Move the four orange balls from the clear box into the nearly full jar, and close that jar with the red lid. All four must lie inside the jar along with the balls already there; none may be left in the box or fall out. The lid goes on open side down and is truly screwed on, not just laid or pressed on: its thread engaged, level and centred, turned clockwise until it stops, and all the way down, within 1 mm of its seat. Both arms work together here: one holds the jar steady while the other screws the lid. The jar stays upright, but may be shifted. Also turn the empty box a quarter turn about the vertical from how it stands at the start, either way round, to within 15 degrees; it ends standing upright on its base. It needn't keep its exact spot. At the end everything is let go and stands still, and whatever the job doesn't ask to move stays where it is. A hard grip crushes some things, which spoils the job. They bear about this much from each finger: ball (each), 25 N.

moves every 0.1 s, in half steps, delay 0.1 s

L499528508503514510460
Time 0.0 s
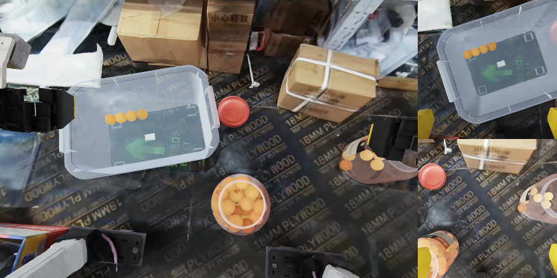C575 R584595278506589545599500488094 L428594295507588546599499487095

L500556516504526520460
L498576520507538527470
L499570526515544533491
L497560534521548534495
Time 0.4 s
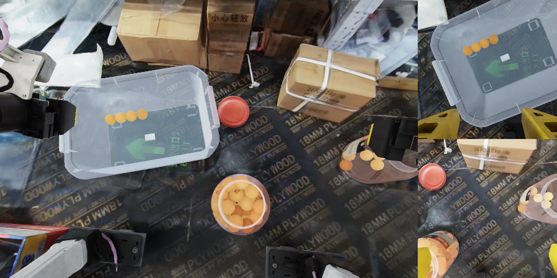C575 R584595278506589545599500488094 L427607295506590542597505476050

L498556538523550534500
L496556543524552536500
L496560543522552536500
L498560540522552536500
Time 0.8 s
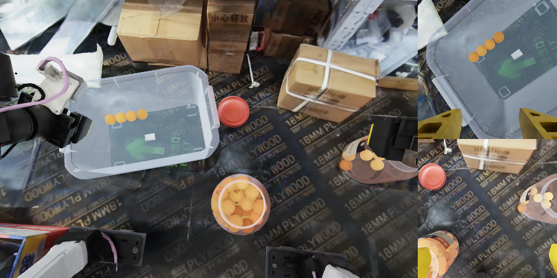C575 R584595278506589545599500488094 L427621298504589545587519455047

L498558542524552536500
L499530536521538526500
L500530538521538526500
L500536540521540528500
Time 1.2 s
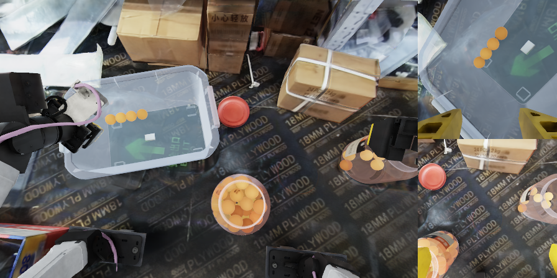C575 R584595278506589545599500488094 L426633301502588548572532438047

L501536530516532523500
L501548528512536523500
L499552536515540527500
L501542530512532521500
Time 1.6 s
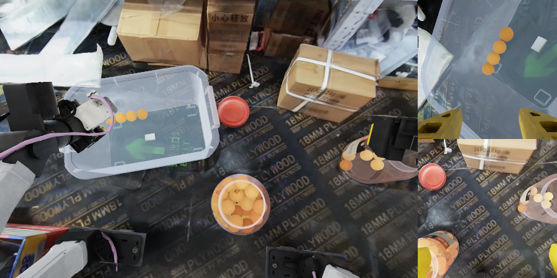C575 R584595278506589545599500488094 L426641304501585552557543430047

L501550530512534523500
L500550538516538525500
L501542532514532521500
L501550530512534523500
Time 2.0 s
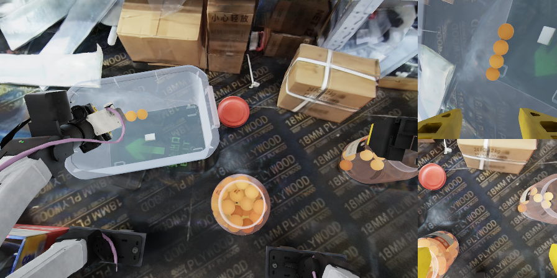C575 R584595278506589545599500488094 L426652306501584554540549423047

L502550538516538525500
L501540532514532521500
L503550532512536523500
L504548540516540525500
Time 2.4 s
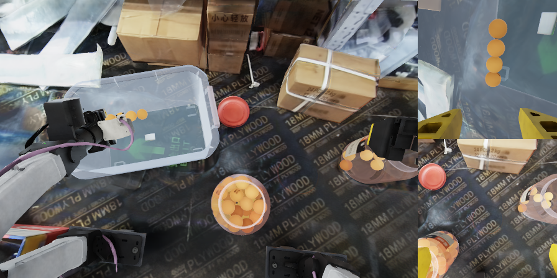C575 R584595278506589545599500488094 L426662308500583555521554419047

L503540534514532519500
L505550532512536521500
L506550538516540523500
L507540533514534517500
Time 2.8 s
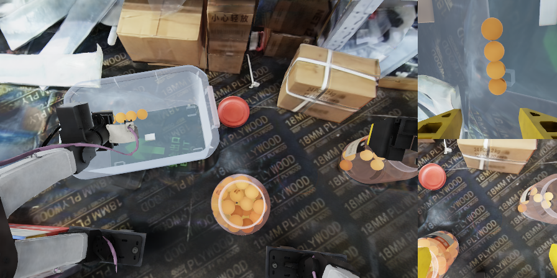C575 R584595278506589545599500488094 L425672312500582558502558418047

L507544529512534519500
L505534536516532517500
L505540536514532517500
L504528524511524511500
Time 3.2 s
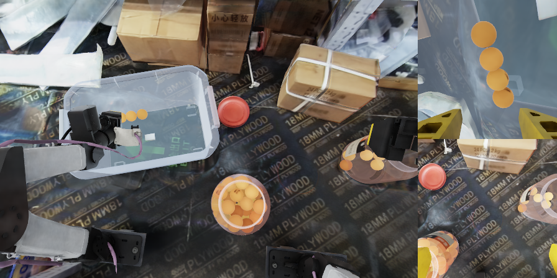C575 R584595278506589545599500488094 L426681314502580560484559421047

L505516526511522509500
L503512528511520509500
L504520522509520507500
L504520520507516507500
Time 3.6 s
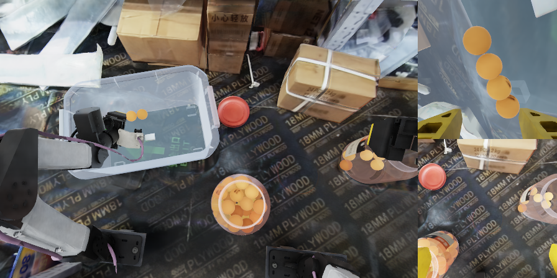C575 R584595278506589545599500488094 L426686316503579561472560425047

L502512524509514505500
L503508526508514503500
L503508526506514503500
L502510522506512503500
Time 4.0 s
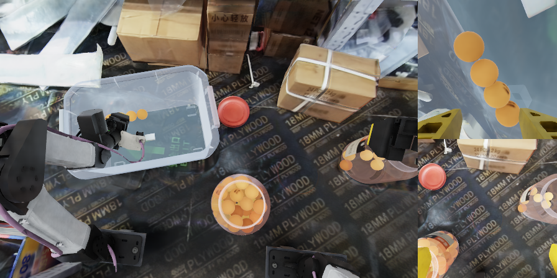C575 R584595278506589545599500488094 L426689317503578562466559427047

L504508518504510502500
L503506514504508500500
L503500514504506498500
L503498514504504498500
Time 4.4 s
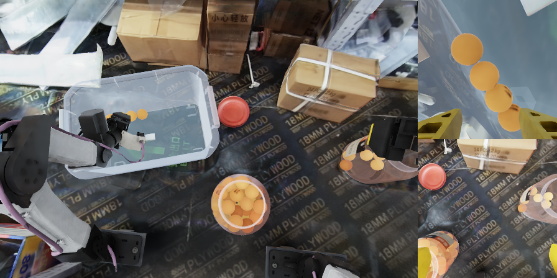C575 R584595278506589545599500488094 L426691318504578563462559429047

L503500512
L503500510
L503500508
hold
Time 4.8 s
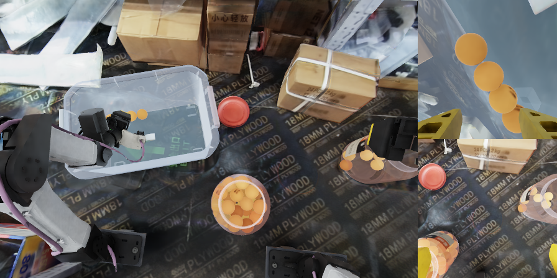C575 R584595278506589545599500488094 L426690320505577564461560430047

hold
hold
hold
hold
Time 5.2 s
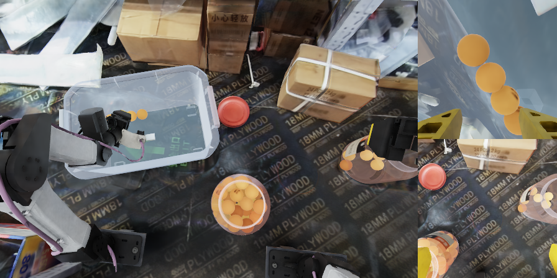C575 R584595278506589545599500488094 L427690320506577564461561431047

hold
L500520516498500502500
L499534530498500504500
L501534530
L501528526
L500522522503498506500
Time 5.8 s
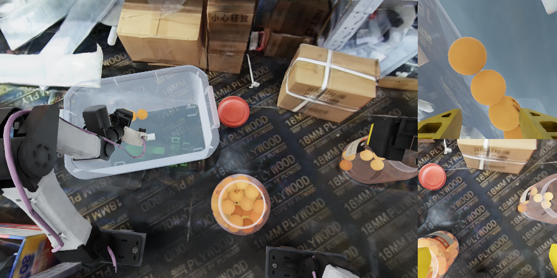C575 R584595278506589545599500488094 L426696324506577563461560430047

L498520522503498506500
L500518518501498506500
L502514516
L504512516
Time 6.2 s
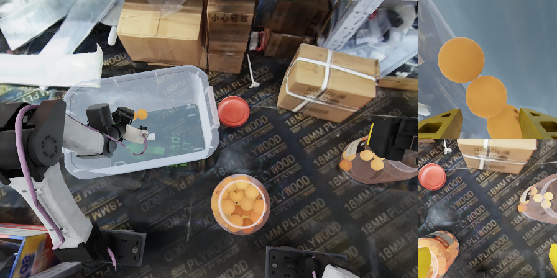C575 R584595278506589545599500488094 L426699327505577563461560430047

L505514512
L505514510
L505514510
L505510510
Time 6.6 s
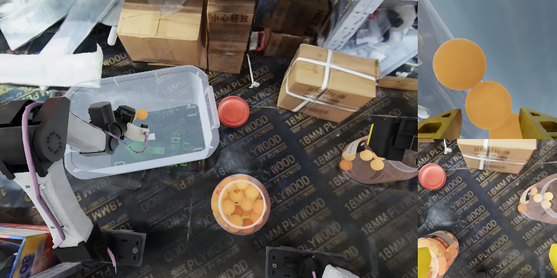C575 R584595278506589545599500488094 L426701329505577563461560430047

L505506506
L504504502
L504502502
hold
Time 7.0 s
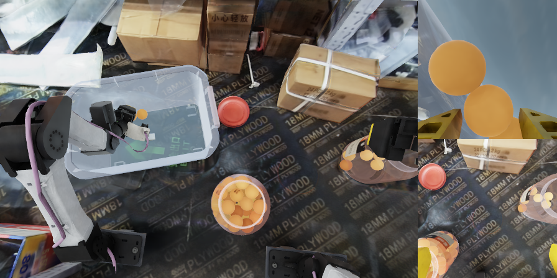C575 R584595278506589545599500488094 L426702330505577563461560430047

hold
hold
hold
hold
hold
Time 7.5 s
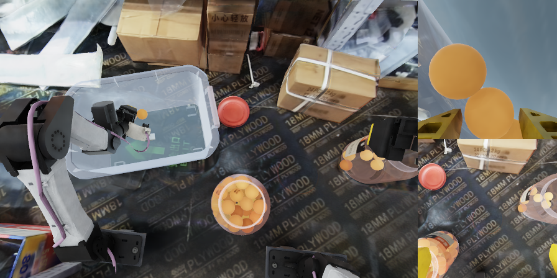C575 R584595278506589545599500488094 L426702330504577563460559430047

hold
hold
L500500500502498500495
L500500500502500500495
L500502500500500500494
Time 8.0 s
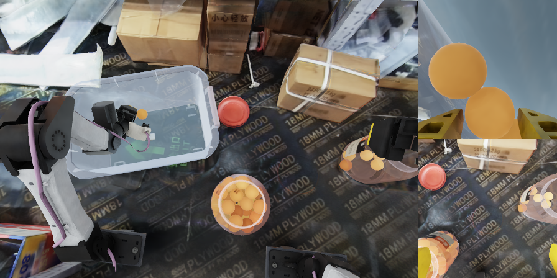C575 R584595278506589545599500488094 L426702330503577564460559430044

L500504498500500498494
L500502498498500498495
hold
L500480484
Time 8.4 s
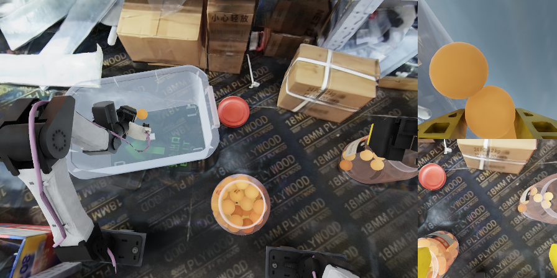C575 R584595278506589545599500488094 L426702331503577564460560431038

L499456470
L498434456
L498416456
L499436474
L500468482
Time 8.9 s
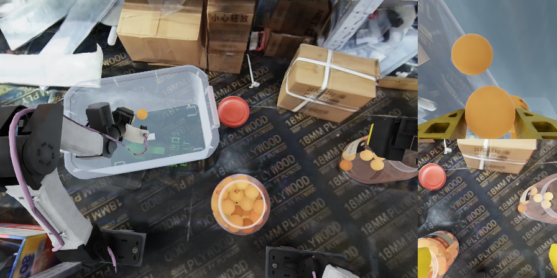C575 R584595278506589545599500488094 L426693326503576565460560431038

L500496482
L500504480494502499500
L500500482
L500500484
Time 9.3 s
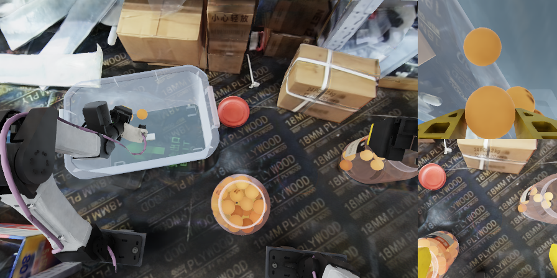C575 R584595278506589545599500488094 L426691325503576565460560431038

L501496488
L500492498
L498490502
L498492504
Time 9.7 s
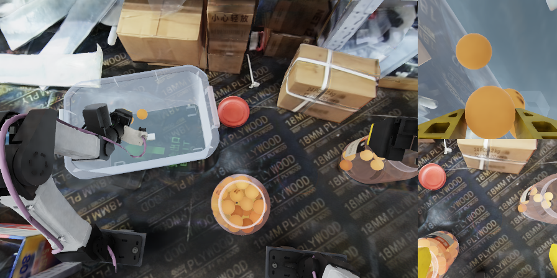C575 R584595278506589545599500488094 L427692323503578563460559430038

hold
hold
hold
hold
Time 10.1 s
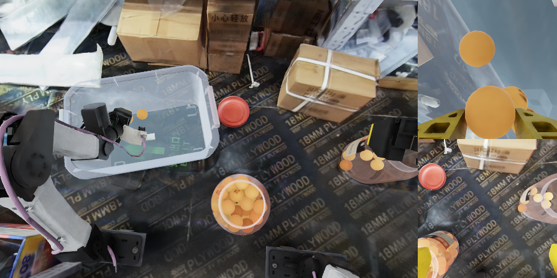C575 R584595278506589545599500488094 L426691324504577564460559430038

L507470487487494493500
L514438477474490484500
L532408461466486477500
L549402449459482472500
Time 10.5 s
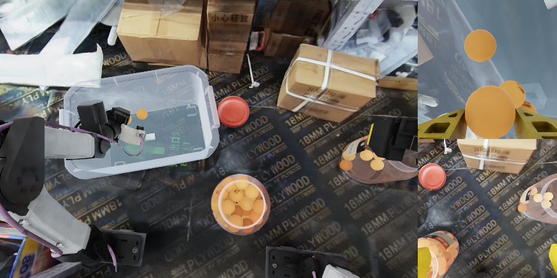C575 R584595278506589545599500488094 L427684322505580560462557427038

L569424421449482471500
L585444399443482471500
L594454388443482473500
L592450389445482475500
